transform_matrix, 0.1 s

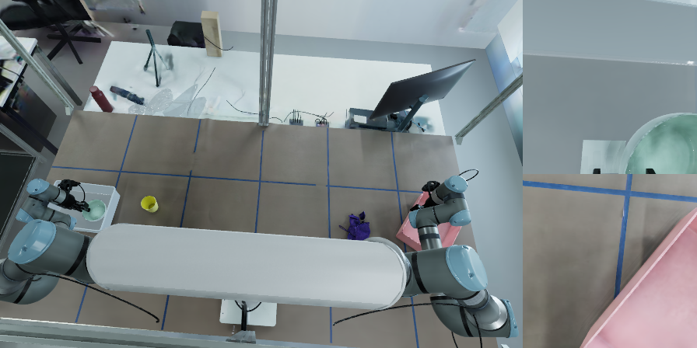R 354 -811 188, -12 4 -99, 7 -100 -5, 88. L 362 899 45, -1 -20 -98, -4 -98 20, 43. Camera -146 -22 1637, 43 0 -90, 4 -100 2
right matrix: 0.990 0.070 -0.124 0.354 0.075 -0.997 0.036 -0.811 -0.121 -0.045 -0.992 0.188; gripper: 0.088
left matrix: 0.999 -0.037 -0.010 0.362 -0.038 -0.978 -0.205 0.899 -0.003 0.205 -0.979 0.045; gripper: 0.043

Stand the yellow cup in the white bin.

left matrix: 0.999 -0.039 -0.010 0.363 -0.040 -0.978 -0.204 0.902 -0.002 0.204 -0.979 0.064; gripper: 0.046
